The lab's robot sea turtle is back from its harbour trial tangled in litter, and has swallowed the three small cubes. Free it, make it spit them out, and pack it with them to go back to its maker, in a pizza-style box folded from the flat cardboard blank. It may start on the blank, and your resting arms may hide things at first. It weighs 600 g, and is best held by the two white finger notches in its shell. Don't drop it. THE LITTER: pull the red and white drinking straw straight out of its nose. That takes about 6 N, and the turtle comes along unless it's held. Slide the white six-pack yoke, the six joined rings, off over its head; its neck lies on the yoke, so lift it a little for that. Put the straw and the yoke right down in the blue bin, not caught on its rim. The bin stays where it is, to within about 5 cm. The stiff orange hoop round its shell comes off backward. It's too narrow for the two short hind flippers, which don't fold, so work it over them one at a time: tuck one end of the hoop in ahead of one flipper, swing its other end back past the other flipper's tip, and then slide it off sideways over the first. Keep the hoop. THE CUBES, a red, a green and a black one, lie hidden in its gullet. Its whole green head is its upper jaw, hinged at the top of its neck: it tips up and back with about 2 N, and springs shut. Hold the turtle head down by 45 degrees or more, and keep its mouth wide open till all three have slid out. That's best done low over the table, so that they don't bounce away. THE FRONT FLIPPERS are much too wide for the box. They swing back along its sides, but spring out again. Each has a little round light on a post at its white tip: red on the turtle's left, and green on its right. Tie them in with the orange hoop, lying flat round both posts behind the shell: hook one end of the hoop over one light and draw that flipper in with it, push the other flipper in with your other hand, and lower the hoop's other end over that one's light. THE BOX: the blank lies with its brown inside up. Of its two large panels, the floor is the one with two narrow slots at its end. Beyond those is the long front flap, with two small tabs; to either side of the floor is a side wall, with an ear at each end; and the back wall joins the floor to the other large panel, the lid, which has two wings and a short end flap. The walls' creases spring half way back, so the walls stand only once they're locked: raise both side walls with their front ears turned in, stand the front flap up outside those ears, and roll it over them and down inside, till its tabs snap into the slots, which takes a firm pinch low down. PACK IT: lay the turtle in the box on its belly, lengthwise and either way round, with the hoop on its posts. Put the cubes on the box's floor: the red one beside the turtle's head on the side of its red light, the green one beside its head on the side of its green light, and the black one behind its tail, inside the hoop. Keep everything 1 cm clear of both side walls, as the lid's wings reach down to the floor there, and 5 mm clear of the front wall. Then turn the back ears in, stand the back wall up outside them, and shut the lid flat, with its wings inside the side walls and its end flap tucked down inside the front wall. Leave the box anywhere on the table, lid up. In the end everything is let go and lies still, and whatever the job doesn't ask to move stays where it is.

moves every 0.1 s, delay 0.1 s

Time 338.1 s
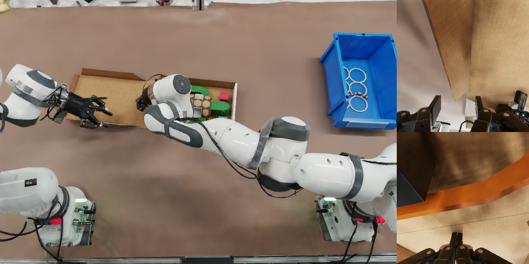C569 R433756386440577523464500407001e562678303 L412743356572568487509510599049e373595303

R506512496499499497500 L501515502
R506513496499499496500 L502516503501500499500
R506513496499499497500 L502517503
R506513496499499497500 L503518504
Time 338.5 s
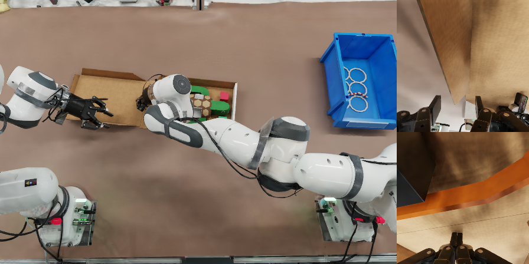C569 R433756386440577523464500407001e562678303 L412744356572569487509509599049e372596304

R506512496499499497500 L502518504
R506512496499499497500 L503518506501500499500
R506512496499499497500 L503515507
R506513496499499496500 L502512507
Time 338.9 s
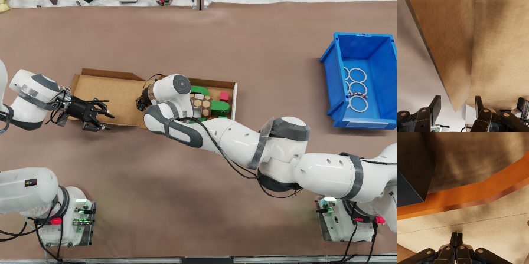C569 R433756386440577523464500407001e562678303 L412747355572568488509508599049e372597307

R506512496499499497500 L502510507
R506513496499499497500 L501508507
R506513496499499496500 L501507507
R506512496499499497500 L501507506
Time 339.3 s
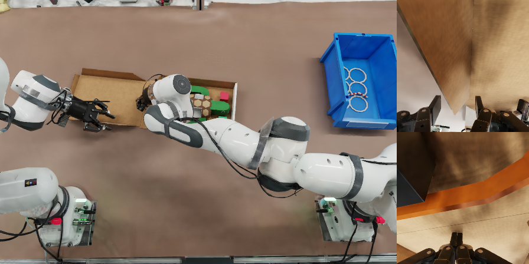C569 R433756386440577523464500407001e562678303 L412748356572568488509508599049e372597308

R506513496499499497500 L501507506
R506513496499499497500 L501507506
R506513496499499497500 L501507506
R506513496499499497500 L501507506
R506512496499499497500 L501507505
R506512496499499497500 L501506504
R506513496499499497500 L501504502
R506513496499499497500
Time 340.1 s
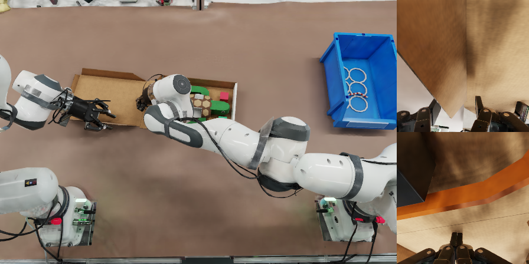C569 R433756386440577523464500407001e562678303 L412750357572568488509507599049e371598310

R506512496499499497500
R506513496499499496500 L500498500
R506513496499499497500 L500497500
R506513496499499497500 L500497500
R506512496499499497500 L500498500
R506513496499499496500 L500498500
R506513496499499496500 L500498499
R506513496499499497500 L500498499
R506513496499499497500 L499498499
R506513496499499497500 L499497502499500501500
R506513496499499497500 L500497505497500501500
R506513496499499497500 L500496507496500501492
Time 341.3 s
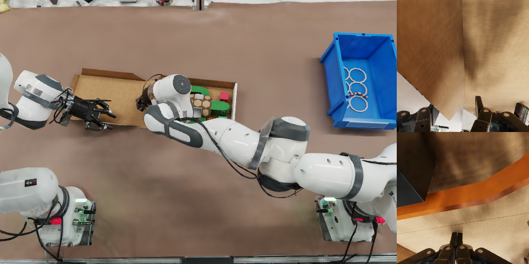C569 R433756386440577523464500407001e562678303 L413751358572568488509507599049e371599312

R506513496499499497500 L500496508494500501492
R506512496499499497500 L500497507492500502488
R506513496499499496500 L499497508491501502500
R506513496499499497500 L499497509491501502491
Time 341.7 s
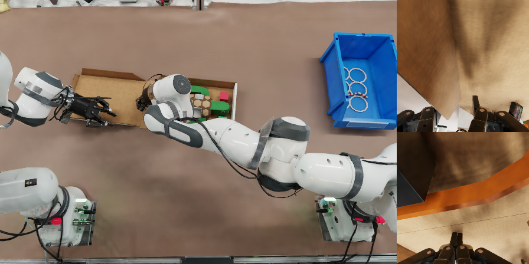C569 R433756386440577523464500407001e562678303 L413750360572568487509509599039e371600312

R506513496499499497500 L499498510491501502495
R506512496499499497500 L499499510490501502490
R506512496499499497500 L498499509489500502494
R506513496499499496500 L498499510489500502489
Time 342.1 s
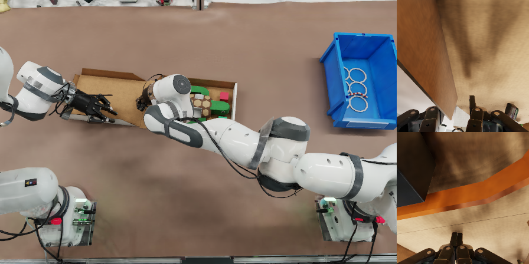C569 R433756386440577523464500407001e562678303 L413750363572567483509515598030e371601315

R506513496499499496500 L497500510489500502494
R506512496499499497500 L497499509492501502495
R506513496499499497500 L497499508494501502500
R506513496499499497500 L497499507496500502500
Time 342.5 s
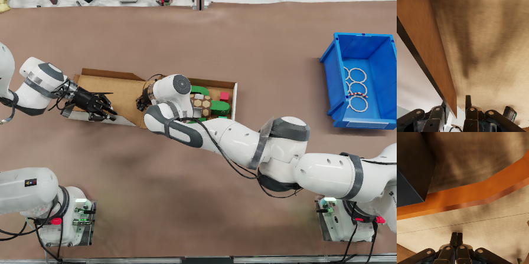C569 R433756386440577523464500407001e562678303 L413750364572566478509522597021e370603318

R506512496499499497500 L496498505496500503500
R506513496499499497500 L496498502497500503500
R506513496499499497500 L495497499497500503500
R506512496499499497500 L495497496497500503495
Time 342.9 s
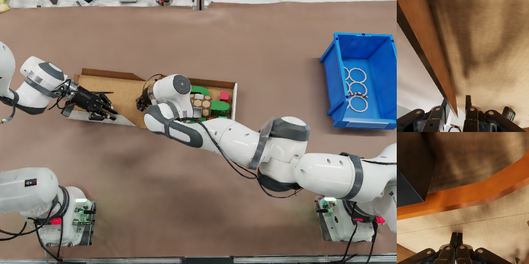C569 R433756386440577523464500407001e562678303 L414750365572565478509522597021e370603318

R506513496499499496500 L495496494497500503495
R506513496499499497500 L494496491497500503493
R506513496499499497500 L494495489497500503500
R506513496499499497500 L494495489497500503500
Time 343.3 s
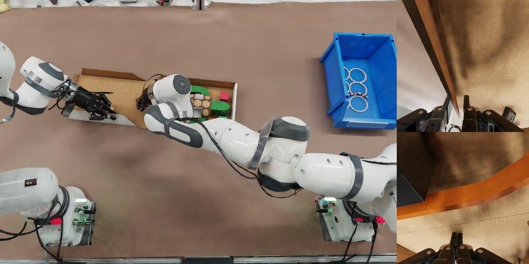C569 R433756386440577523464500407001e562678303 L414750364573565478509523597016e370603318

R506512496499499497500 L494495490498500503500
R506513496499499497500 L494495491498500503500
R506513496499499496500 L494494491498500503500
R506513496499499496500 L494494492498500503500
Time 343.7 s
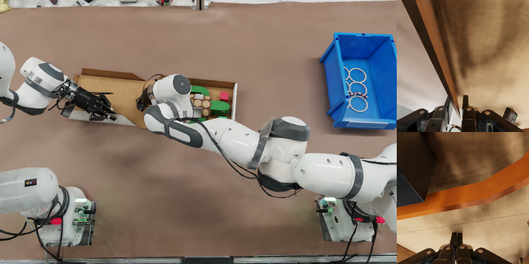C569 R433756386440577523464500407001e562678303 L414750364573565478509523597014e370603318

R506513496499499496500 L494494492498500503500
R506513496499499497500 L494494492498500503500
R506513496499499497500 L494494492498500503500
R506512496499499497500 L494494492498500503500
R506513496499499497500 L494494492498500503500
R506513496499499497500 L495495493498501503500
R506513496499499497500 L498496494
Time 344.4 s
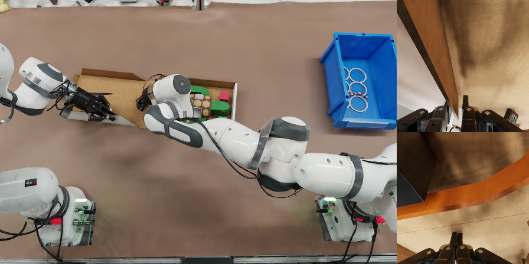C569 R433756386440577523464500407001e562678303 L412750363571566477508524597014e370602317

R506512496499499497500 L500497496
R506513496499499497500 L502499497
R506513496499499497500 L502500498
R506512496499499497500 L502501498
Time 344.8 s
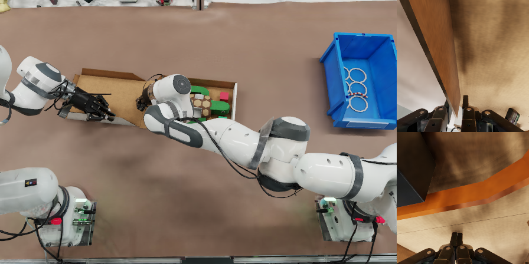C569 R433756386440577523464500407001e562678303 L412749362571567477508525597014e370601315

R506513496499499497500 L502501499
R506513496499499497500 L501500499
R506512496499499497500
R506513496499499497500
R506513496499499496500 L501500500499501499485
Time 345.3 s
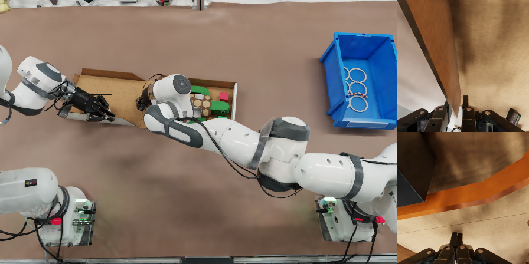C569 R433756386440577523464500407001e562678303 L412749362571567477508525597014e370601315

R506513496499499497500 L501500500499501499485
R506513496499499497500 L501500500500500499486
R506513496499499496500 L501501502
R506513496499499496500 L501501502
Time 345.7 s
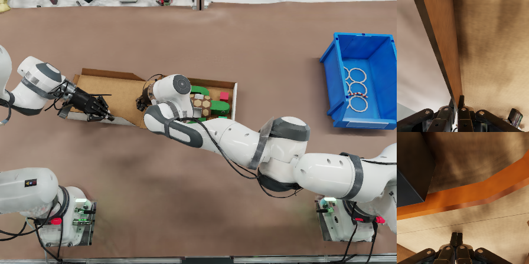C569 R433756386440577523464500407001e562678303 L412749361571566476509525596003e370601315

R506513496499499496500 L501501502
R506513496499499496500 L501501502
R506513496499499496500 L501501502
R506513496499499496500 L501501502
R506513496499499497500 L501501502
R506513496499499497500 L501501502
R506513496499499496500 L501501502
R506512496499499497500 L501501502
R506513496499499497500 L501501502
R506513496499499496500 L501501502
R506513496499499496500 L501501502
R506513496499499497500 L501501502
R506513496499499497500 L501501502
R506512496499499497500 L501501502
R506512496499499497500 L501501502
R506513496499499496500 L501501502
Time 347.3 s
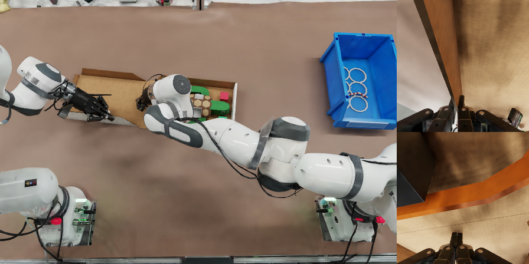C569 R433756386440577523464500407001e562677303 L412749361571566476509525596003e370601315

R506513496499499496500 L501501502
R506513496499499497500 L501501502
R510498495499500497500 L501501502
R515484493499499497500 L501501502
R515483493499499496500 L501501502
R517469491499499497500 L501501502
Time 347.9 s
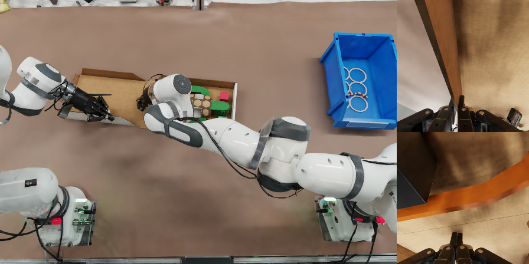C569 R434756386441577523463500407001e561676302 L412749361571566477509525596003e370601316

R517455488
R514459488
R516454486
R518453485498499498500
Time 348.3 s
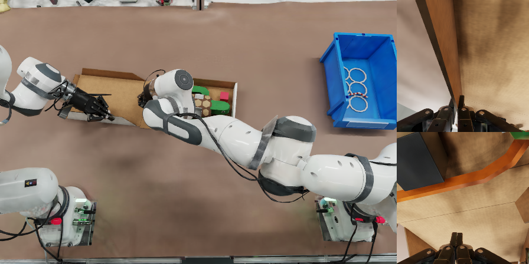C569 R437747386442578524463501407001e560666299 L412749361571566477509525597003e370601316

R517463486498498498500
R526463486498497497500
R534464487498497497500
R534469488498497497500
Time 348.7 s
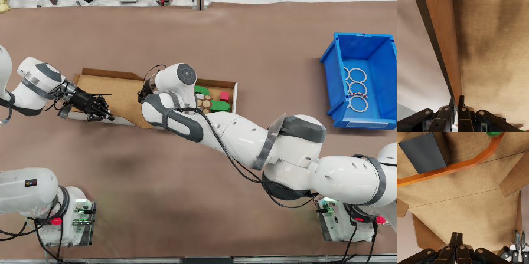C569 R439737385442578524463501407001e561655295 L412749362571566477509525597003e370601316

R543476486498496497500 L502495499500500506496
R549484483497495497500 L503490498501500511496
R556490482497495497500e518446479 L504484496502499516496
R546492481497495498500e516456482 L503483493502500515496
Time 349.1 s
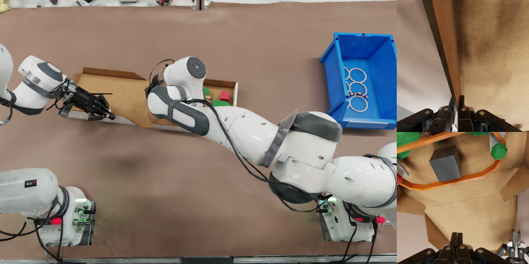C569 R449732385443579523465502406001e563644292 L413748363570568477508524597003e371601315

R546492479497495499500 L502480489502500517496
R548492479497495499500 L499479486502500519496
R553492480497495499500 L499477484501500520496
R544491481497495499500 L497480485501500517496
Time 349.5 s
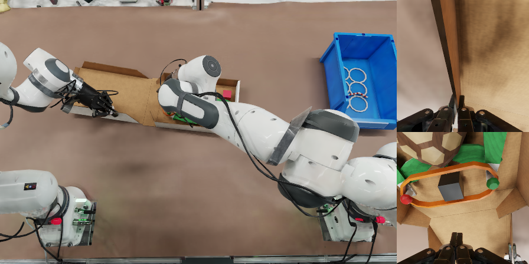C569 R461733384444580521467502405001e566635289 L416745364560578479504523597003e376597308

R545490481497495500514 L498480484501500517496
R546490479497495500507 L498480485501501518496
R551492478497494500507 L499480485502501520496
R542492478497495500500 L497483485502501516496
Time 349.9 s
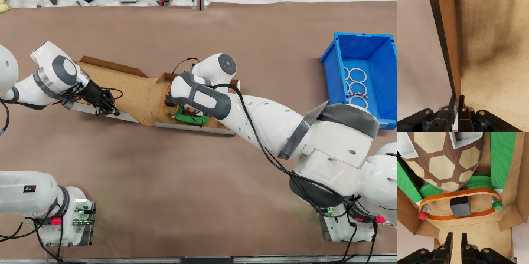C569 R474732384445581519470502405011e571627289 L419741364547586480500522597003e379594300

R543491478497495500508e524467489 L498483485502501517496
R544491477497494500509e525467489 L498483485502501518496
R549492477497494500509 L499482486502500520496
R540494477497494501500 L496485486502500517496
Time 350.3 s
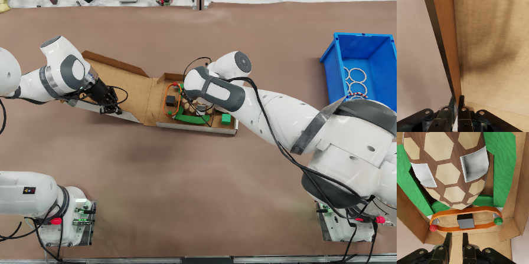C569 R486732383446582518472503404016e575621288 L422737363535592481497521598003e381592294

R542494476497494501508 L497485487502501517496
R543493476497494502508 L497485488502501518496
R548493476497494501508 L498484489502501520496
R539493476496494502500 L495486489502501517496
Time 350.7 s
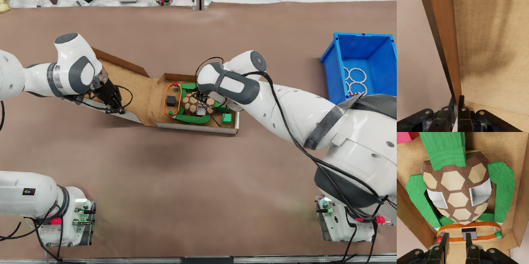C569 R498732383447583517475504403024e580615287 L426734362522596483494519598003e383591289

R540493475496494502509 L496486490501501518496
R542493475496494502509e531473495 L496485491502500519496
R547494475497493501509e533473495 L498484491502500521496
R537495475497494501500 L495487492502500518496
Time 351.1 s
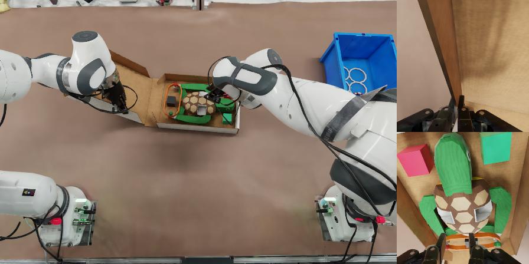C569 R511731382448584515477503403033e586609288 L430732361508598484492516598003e384591288

R538496473497494502517 L495488493502501518496
R539497473496493502517 L495489495502501519496
R546497473496493501517 L497489496502500522497
R537497474496493502500 L494492498501500519497
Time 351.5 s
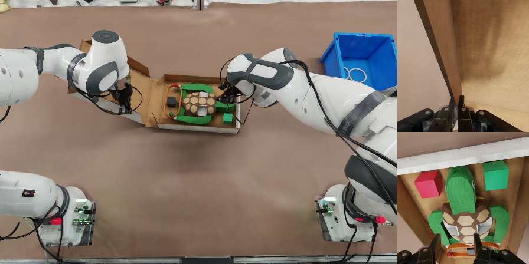C569 R522731381448584514480504402049e592605288 L434728359495599486490513599003e386591287

R538497473496493502515 L494494500501500519497
R540498471496492501515 L495495501502500520497
R546500471496491500514 L497495501502500522497
R536500472496492501500e538481504 L494496502502500519497
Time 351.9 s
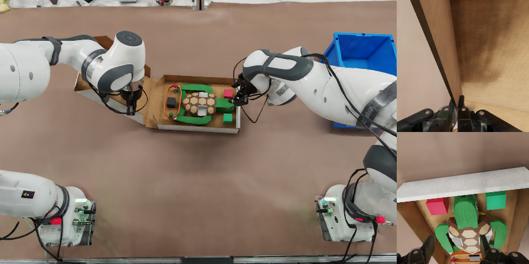C569 R536731380449585512482503402066e599601290 L439726358479597487488511599003e388593292

R529512473496493502510e518491502 L495496503502499520497
R523525472497493501510 L496496504503499522497
R521537474497493501510 L499496504504499524497
R515532479498495500500 L503496504504500528497
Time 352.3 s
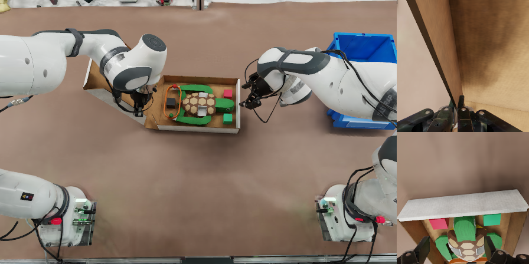C569 R544733378448585509485502401075e603599291 L442725356467594487487509599003e392595299

R509525485498496499500 L507496505505500530497
R503516488498497499500 L510497507506500533497e555537536
R498511488498497500500 L512498509506500534497e573542518
R497507488498497501500 L513500512507500535497e587548501
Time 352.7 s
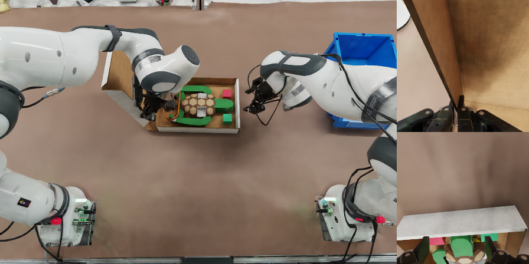C569 R548739376449585508487501401076e600600291 L449725354446584487485505599003e402603309

R497506489498497501500 L515498513508501536497e593556491
R497506490498497501500 L509494513508500529497e572544487
R497506490498497501500 L508494513508499527497
R497506490499497501500 L505494513507497523497
